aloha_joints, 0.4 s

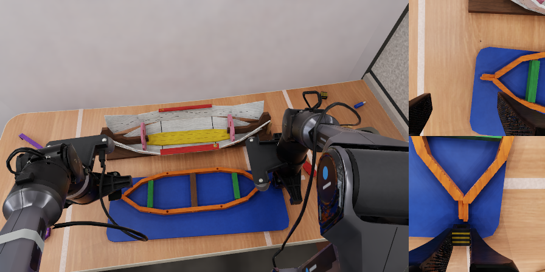R joints -11 94 -43 0 44 -99, 239 -206 23, 0 0 -100, 100 -3 -1, 18. L joints 12 72 -37 2 47 6, 228 201 88, 24 5 -97, 7 -100 -4, 69. Camera -31 6 646, 56 -7 -83, -12 -99 0
[0.209, 1.261, -0.651, 0.027, 0.816, 0.113, 0.69, -0.196, 1.633, -0.749, -0.003, 0.764, -1.719, 0.18]

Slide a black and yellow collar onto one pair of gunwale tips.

[0.209, 1.261, -0.651, 0.027, 0.816, 0.113, 0.70, -0.188, 1.648, -0.754, -0.006, 0.758, -1.714, 0.04]
